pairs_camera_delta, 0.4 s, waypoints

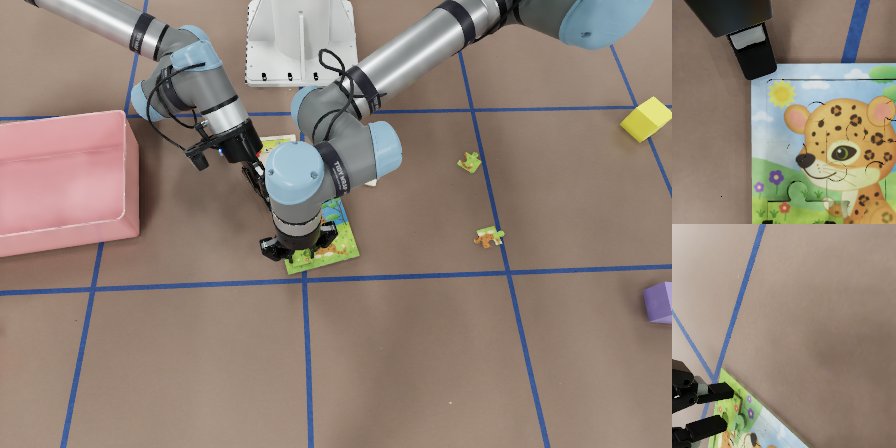R -127 -37 888, 38 82 42, -44 -24 87, 0. L -68 59 847, -4 42 91, 96 -24 16, 39. Camera 815, 4 -41 -91

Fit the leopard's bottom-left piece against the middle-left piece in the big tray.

R: position x=+0 y=+0 z=+0 grip=-1 | L: position x=+1 y=+0 z=+0 grip=+13
